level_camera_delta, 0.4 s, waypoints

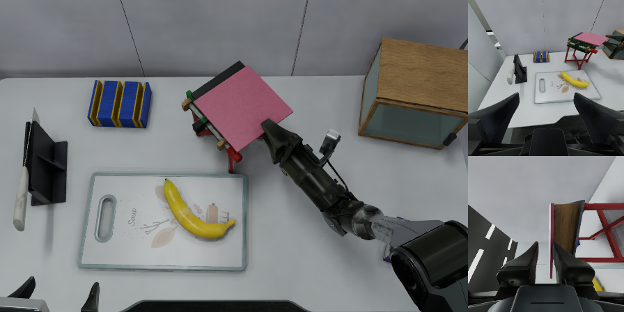R 53 793 415, -61 -2 79, -2 100 1, 24. L -289 752 106, 4 54 84, 100 4 -8, 100. Camera 999, -1 91 41, 100 2 0

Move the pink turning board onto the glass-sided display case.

R498509499499500498476
